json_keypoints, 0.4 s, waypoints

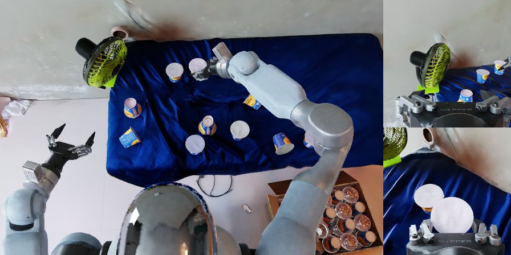R 727 -53 86, 46 49 -74, 73 -68 0, 69. L 415 328 209, 91 -26 -31, -27 -96 2, 104. Camera -3 -31 1159, 41 0 -91, 1 -100 0
{"right": {"points": [671.4, -111.4, 174.9, 694.0, -22.4, 85.7, 759.1, -83.3, 86.0]}, "left": {"points": [305.0, 360.2, 245.8, 397.9, 269.0, 210.3, 431.4, 387.9, 207.5]}}

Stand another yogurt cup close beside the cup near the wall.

{"right": {"points": [684.4, -103.7, 161.9, 718.4, -25.7, 72.5, 760.5, -65.0, 72.8]}}
